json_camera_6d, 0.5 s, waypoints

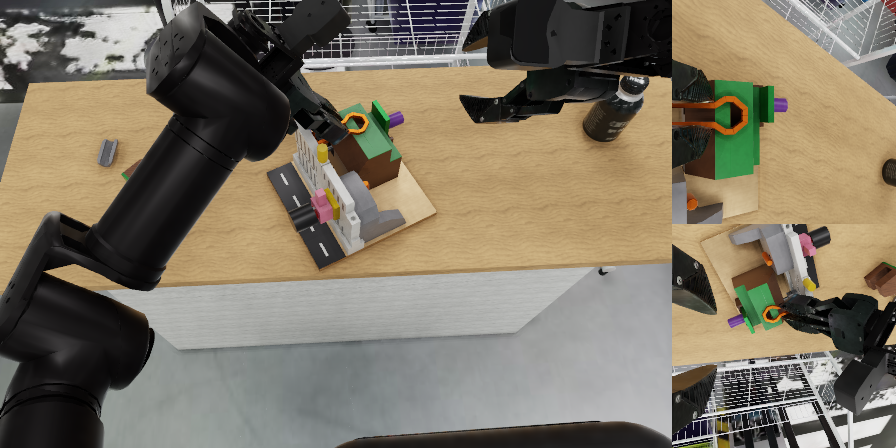R 148 -170 569, -42 -16 89, 3 -99 -16, 50. L 5 -146 757, 50 13 86, 46 80 -39, 20. Camera 827, 0 -45 -89
{"right": {"position": [0.148, -0.170, 0.569], "rotation": [-0.905, 0.043, -0.423, 0.029, -0.986, -0.162], "gripper": 0.050}, "left": {"position": [0.005, -0.146, 0.757], "rotation": [0.732, -0.591, -0.339, 0.462, 0.797, -0.389], "gripper": 0.020}}

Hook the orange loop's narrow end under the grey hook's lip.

{"right": {"position": [0.149, -0.170, 0.569], "rotation": [-0.905, 0.043, -0.422, 0.029, -0.987, -0.161], "gripper": 0.051}, "left": {"position": [0.010, -0.147, 0.760], "rotation": [0.731, -0.594, -0.336, 0.464, 0.794, -0.393], "gripper": 0.000}}
